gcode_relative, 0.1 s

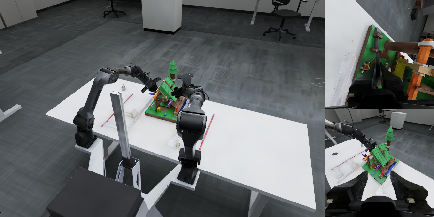R 312 -138 281, 64 56 -53, 66 -75 1, 60. L 529 99 84, 33 -54 -77, 33 -70 63, 9. Camera -614 -423 926, 72 31 -62, 38 -92 -1

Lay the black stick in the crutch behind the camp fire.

T1 G91 G1 X0.0 Y0.0 Z0.0 A0.0 B0.0 C0.0 S59.9
T2 G91 G1 X-2.0 Y0.1 Z0.7 A-0.1 B0.6 C0.1 S0.0
